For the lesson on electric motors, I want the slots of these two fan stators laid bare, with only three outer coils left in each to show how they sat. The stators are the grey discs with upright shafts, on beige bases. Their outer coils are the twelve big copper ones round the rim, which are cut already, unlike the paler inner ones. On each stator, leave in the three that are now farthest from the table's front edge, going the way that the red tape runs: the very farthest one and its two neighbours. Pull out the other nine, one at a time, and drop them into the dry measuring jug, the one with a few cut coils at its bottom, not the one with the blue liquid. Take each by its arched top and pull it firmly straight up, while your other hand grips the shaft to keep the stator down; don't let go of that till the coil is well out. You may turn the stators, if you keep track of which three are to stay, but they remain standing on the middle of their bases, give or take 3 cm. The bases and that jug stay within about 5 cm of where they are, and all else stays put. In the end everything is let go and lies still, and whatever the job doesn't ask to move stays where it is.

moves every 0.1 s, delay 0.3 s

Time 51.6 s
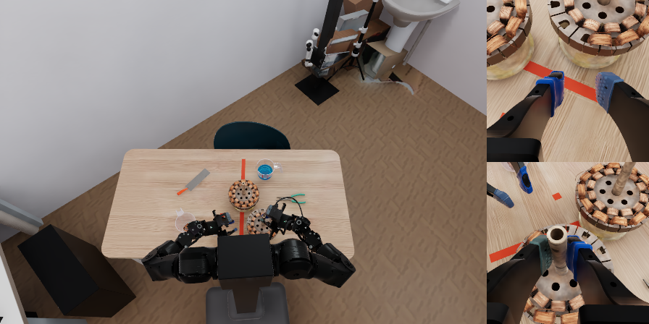C561 R511801352427556539546498589014e574759292 L485816348575559529536501407031e418761299

R506511495498499493490 L512502501501504500500
R505510495498499494490 L508501503
R505509497498499495490 L509500501500502499500
R505509497498500496490 L508502500500502500500
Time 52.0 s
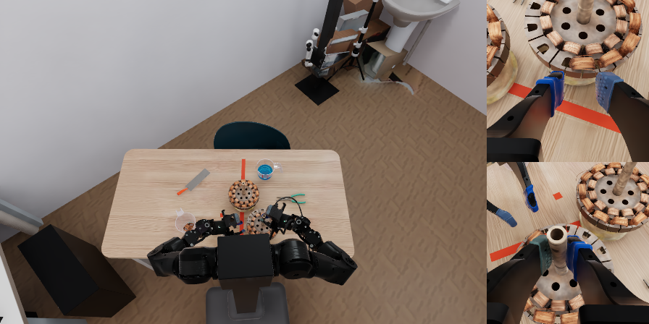C561 R511801352427556538545498589013e575758293 L491816347578558525530501405031e420763302

R505508497499500496490e505493506 L506502500
R505508497499500496490e506492506 L506502500
R505509496498499496490 L505504500e502500507
R505509497498500496490 L506504500e503500507
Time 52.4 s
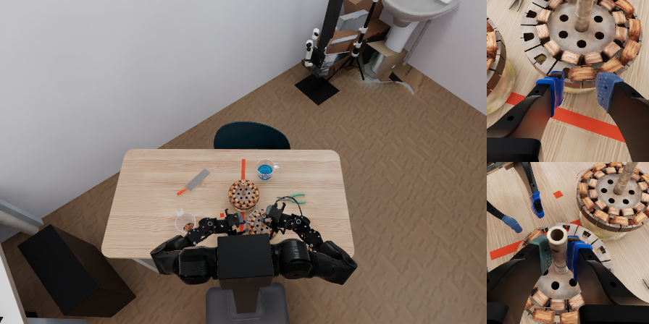C561 R511801352427557538544497590014e576758294 L495816347579557523527501404031e422764304

R505509497498500496490 L505503501
R505508497498500496490 L505503503
R505508497498500496490 L505505502
R505509497498500496490 L503503501
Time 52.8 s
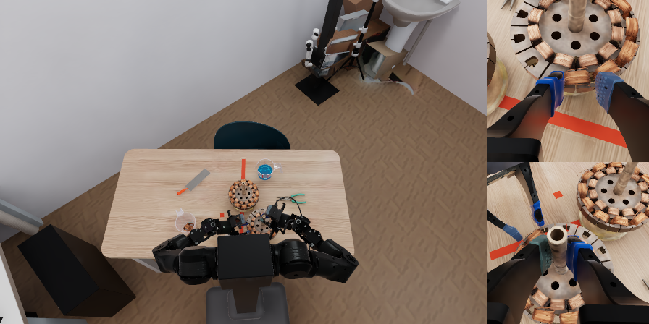C561 R511801352427557538544497590014e576757295 L496818347578558522526501404031e423765306

R505509497499500496490
R505508497499500496490
R505508497499500496490
R505508497498500497490
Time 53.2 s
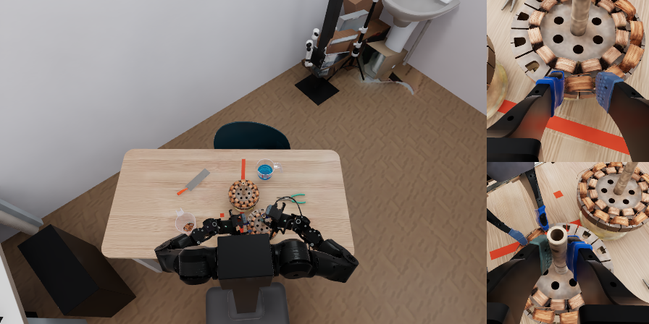C561 R511801352427557537544498590014e576757295 L498819347579558523527501404031e424766307

R505508497498500497490
R505508497499500496490
R505508497499500496490
R504508497499500497490 L500502501
R504507497498500497490 L501503502
R504507497498500497490 L501504501
R504507497499500497490 L501504500
R504507497499500497490 L500504500
R504507497499500497490 L500503500
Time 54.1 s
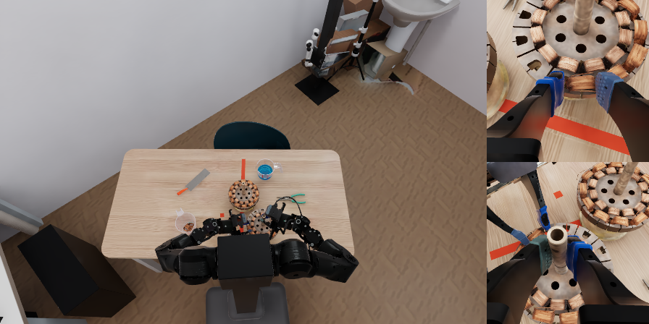C561 R511801352427557537544497590014e576757295 L498820348578557523528501404031e425766307

R504508497498500497490 L500502499500501500470
R504507497499500497490e504494504 L500502497500501500470
R504507497499500497490e504494504 L499501500500500501483
R504507497498500497490 L498501500500500501483
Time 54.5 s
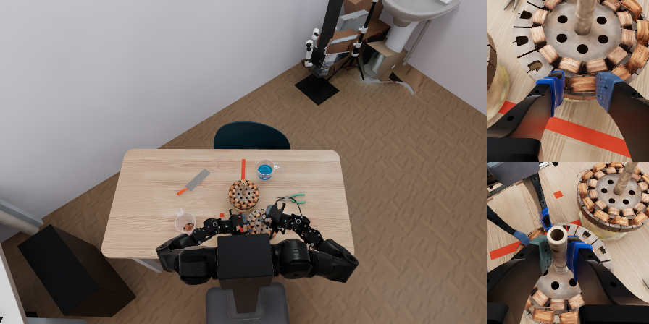C561 R511801352427557537544497590014e577756295 L498821348579557523527501404025e425766307

R505508497498500497490 L501497501500499499483
R505508497498500496490 L503493502500499498490
R506510496498500495490 L507486504501499494490
R507512495497500494490 L512479505501499490490
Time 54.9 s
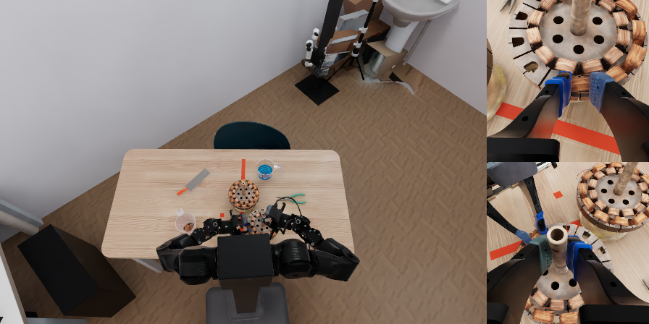C561 R511801352427557538544497590014e577755296 L498821348580556522526501403019e425766307

R507512495497500495490 L511473505501499490490
R506511495498500495490 L510467504501499491490
R505509496498500496490 L494471504501497495490
R504507497499500497490 L472486502500494502490
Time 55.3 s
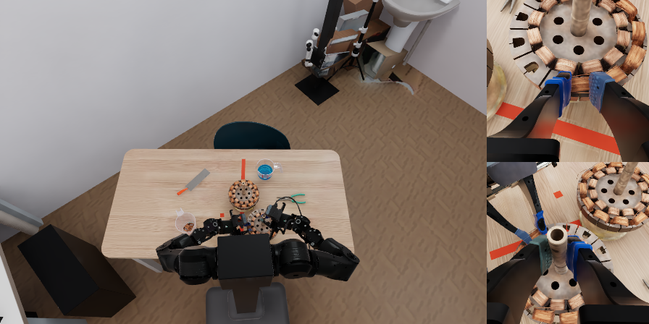C561 R511801352427557537544497590014e577755296 L499819348580555523527500404019e425766307

R504507497499500497490 L461495504500491504490
R504507497498500497490 L460500501499491504490
R504507497498500497490 L460504501498490503490
R504507497499500497490 L460504502498490503490
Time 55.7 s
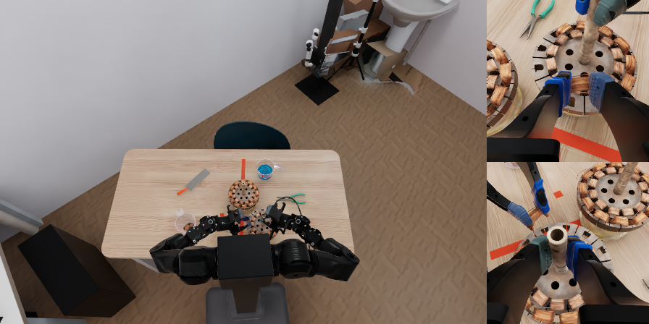C561 R511801352427557537544497590014e577755296 L494808350582549530533501406019e419761304

R504507497499500497490 L461504501498490503490
R504507497499500497490e503495504 L461503502498490503490
R504508497498500497490e503495504 L461504501498491503490
R504507497498500497490 L460504502498491503490
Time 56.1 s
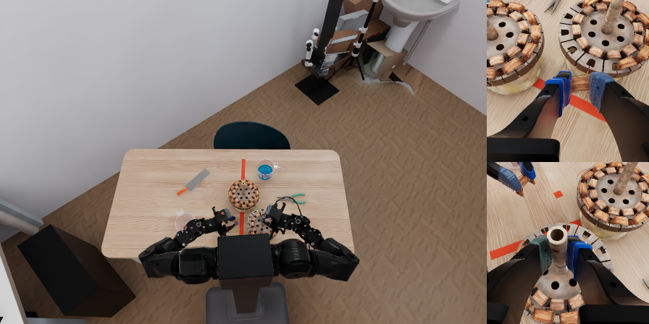C561 R511801352427557537544497590014e577755296 L482809351576552538544501410019e414756300

R504507497498500497490 L459505502498490504490
R504508497498500497490 L459505502498489504490
R504507497499500497490 L460505502498490503490
R504507497499501497490 L459504502498490503490
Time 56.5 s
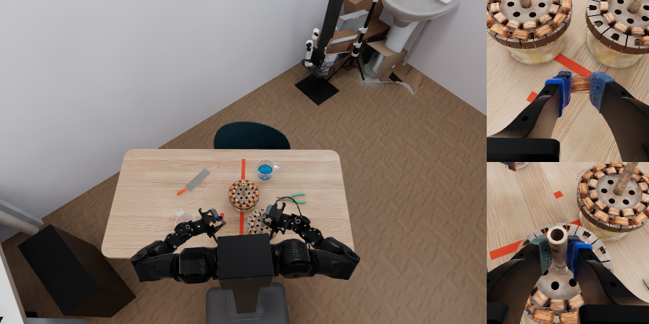C561 R511801352427557537544497590014e578754297 L468810352570554546555501416019e410750296

R504507497498501497490 L459504503498490503490
R504508496498500497490 L460504502498490503490
R504507496498500497490 L460504502498490503490
R504507497498500497490 L461503502497490502490
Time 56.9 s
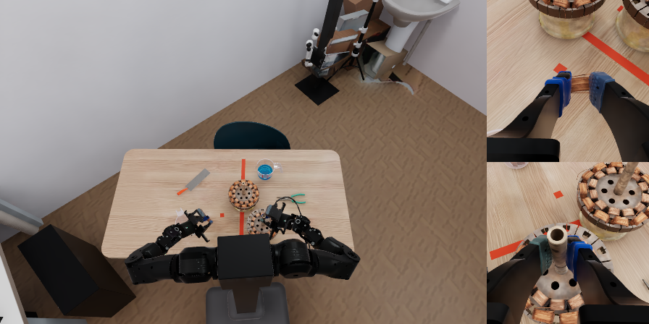C561 R511801352427557537544497590013e578754297 L453811354561557555566501425019e408745293

R504507497498500497490 L475502501498494502490
R504507497499500497490 L478503501499495502490
R504507497499500497490 L477503501499494501490
R504508497498501497490 L475504501498494501490
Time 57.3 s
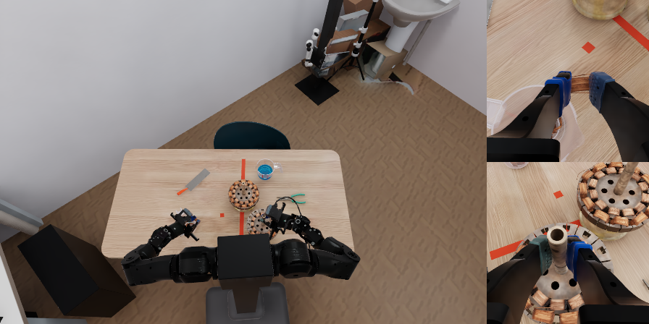C561 R511801352427557537544497590013e578754297 L438813354551561561576501435019e406742292

R504507497499500497490 L485502500499496501490
R504507497498500497490 L488503501500497501490
R504507497498500497490 L489504501500497500490
R504507497499500497490 L488506500
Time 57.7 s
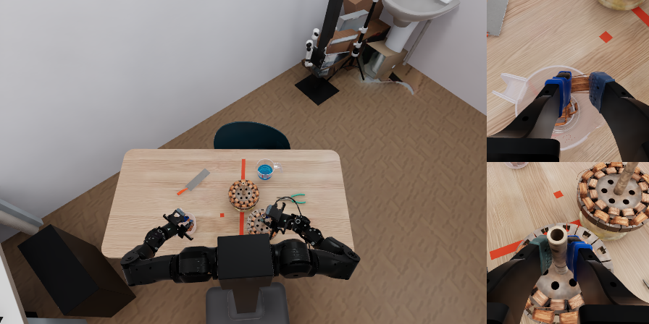C561 R511801352427557537544497590013e578754297 L431814355547562563579501439019e406742292

R504507497499500497490 L493505501499498500490
R504507497499501497490 L496503501
R504507497499500497490 L498504500
R504507496498500497490 L497506500
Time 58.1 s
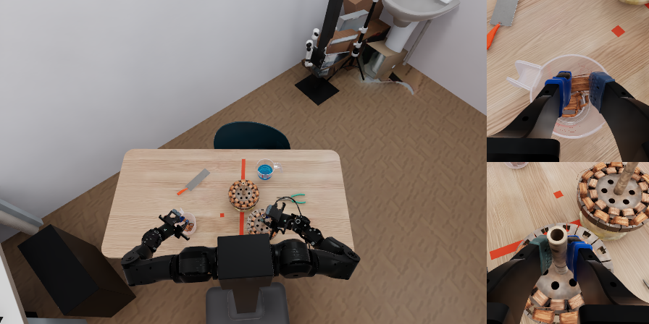C561 R511801352427557537544497590013e578754297 L427815355545562564581502442019e407742292

R504507497498500497490 L497508500
R504507497498500497490 L498506500
R504507497499500497490 L499503501
R504507497499500497490
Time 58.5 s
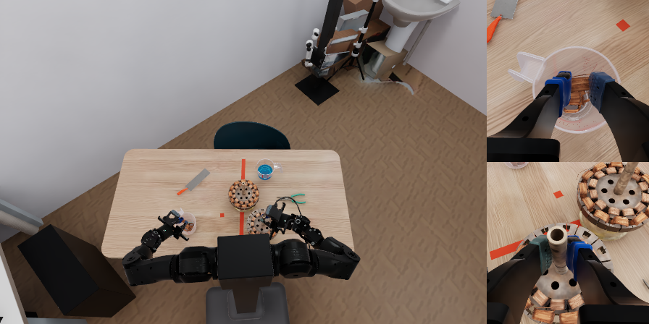C561 R511801352427557537544497590013e578754297 L426818354544563564582501443019e407744292

R504507497499500497490
R504507497499500497490
R504507497499500497490
R504507497499500497490
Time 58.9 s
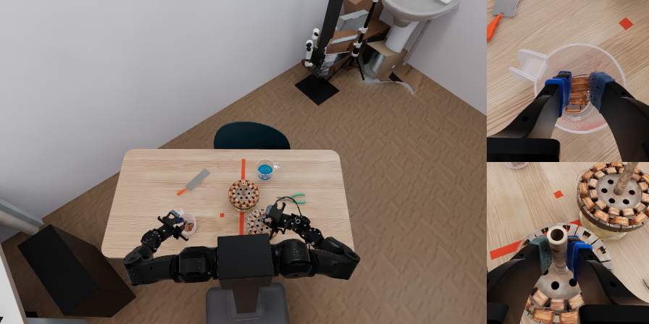C561 R511801352427557537544497590013e578754297 L425818355544563564582501443019e407745292

R504507497499500497490
R504507497499500497490
R504507497499500497490 L500500500500500500514
R504507497499500497490 L500501500500500500514
R504507497498500497490 L506495498500501500511
R504507497498500497490 L511489497
R504507497499501497490 L522489494500502499500
R504507497499501497490 L527494491
R504507496498500497490 L534498489500502499500
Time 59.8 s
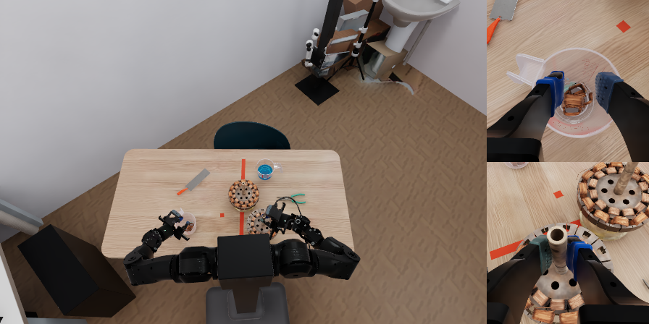C561 R511801352427557537544497590013e578754297 L427817355545562564581501442031e407744292

R504507496498500497490 L535500488500503499500
R504507497498500497490 L535502487499503499500
R504507497498500497490 L536502488499503499500
R504507497499500497490 L538502488499503499500
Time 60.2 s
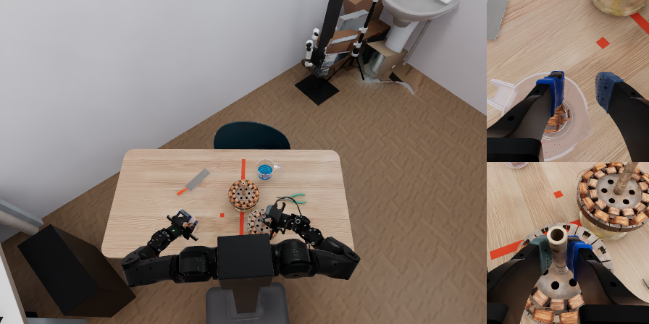C561 R511801352427557537544497590013e578754297 L439814354546560565580503440031e407742291

R504507497499500497490 L538502488499503498500
R504507497499500497490 L538501488499503498500
R504507497499500497490 L537501489500502498500
R504508497499500497490 L538501489500503498500
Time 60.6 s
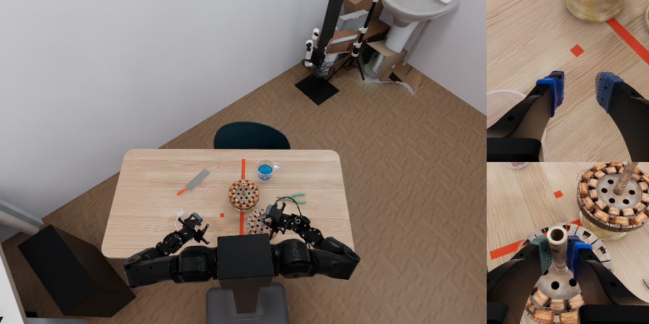C561 R511801352427557537544498590013e578754297 L453814350548560564578503438031e408745291

R504507497499500497490 L538502489499503498500
R504507497499500497490 L538501490500503498500
R504507497498500497490 L538500490500502498500
R504507497498500497490 L539500489500502498500
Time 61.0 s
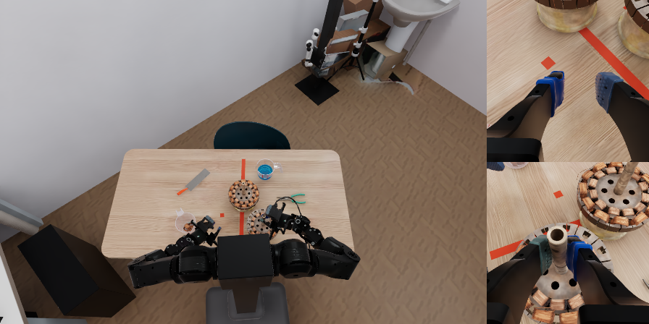C561 R511801352427557537544497590014e578754297 L466815347551560562576503435031e410750291

R504507497499500497490 L539500489500503498500
R504507497499501497490 L539500489499503498500
R504507497499500497490 L538499490500502498500e518522496
R504507496498500497490 L525498494e513515495
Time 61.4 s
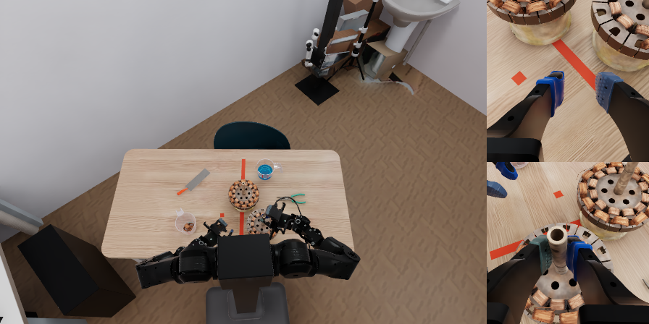C561 R511801352427557537544497590013e578754297 L480815344553559561574503433031e414757291

R504507497498500497490 L522500494499501498500
R504507497498500497490 L520503495
R504507497499500497490 L523502496500501498500
R504507497499500497490 L514502497
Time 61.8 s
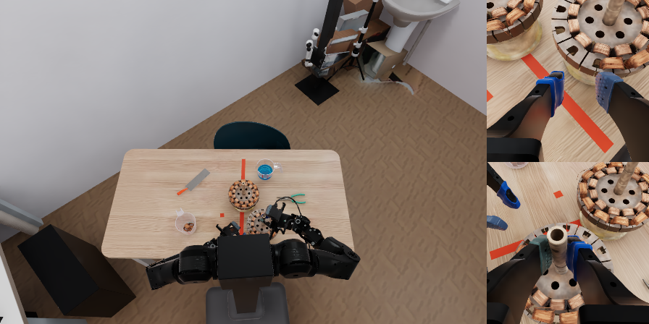C561 R511801352427557537544497590013e578754297 L490816342555558560572502431031e420764291

R504507497499500497490 L510503498
R504507497499500497490 L509505498
R504507497499501497490 L510505498
R504507497499500497490 L508504499
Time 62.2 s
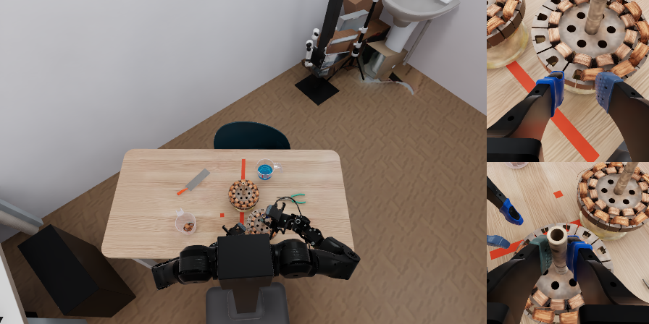C561 R511801352427557537544497590013e578754297 L496816341557557560572501430031e423767291

R504507496498500497490 L506505500
R504508497498500497490 L505506501
R504507497498500497490 L505506501
R504507497499500497490 L505505501
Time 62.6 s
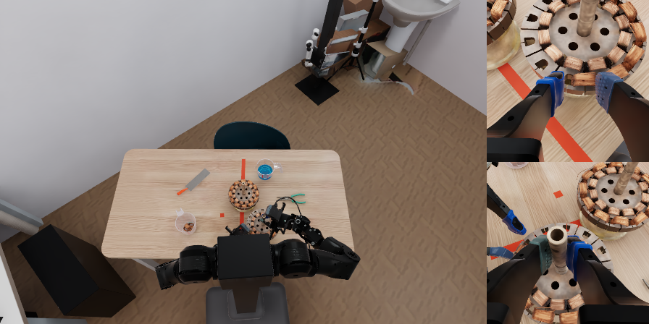C561 R511801352427557537544497590013e578754297 L500818340557557559572501430031e426769291

R504507497499500497490 L503503500
R504507497499500497490
R504507497499500497490
R504508497499500497490
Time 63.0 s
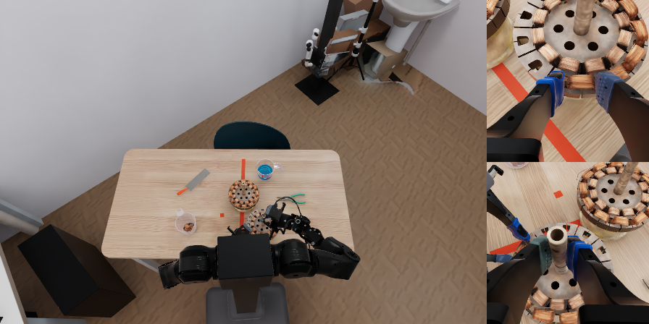C561 R511801352427557537544497590013e578754297 L502820341557557559572500430031e428770292

R504507497499500497490
R504507497498500497490
R504507497499500497490
R504507497499500497490
R504507497498501497490 L500502500500501500500
R504507497498501497490 L500505501
R504507497498500497490 L500504501
R504507496498500497490 L501502500
R504507497499500497490 L501501498500501500470
